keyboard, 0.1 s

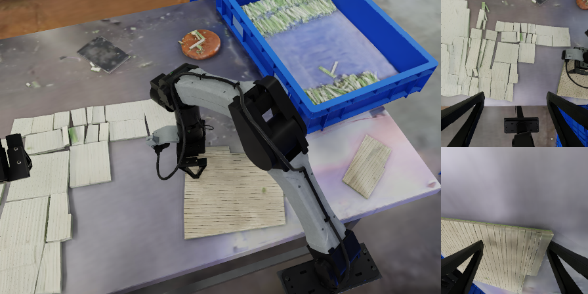R -65 790 473, 5 98 -18, -6 18 98, 98. L -362 506 282, -11 90 43, 96 -2 29, 98. Camera 813, 0 84 54, 100 0 0

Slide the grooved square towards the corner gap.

R> s5
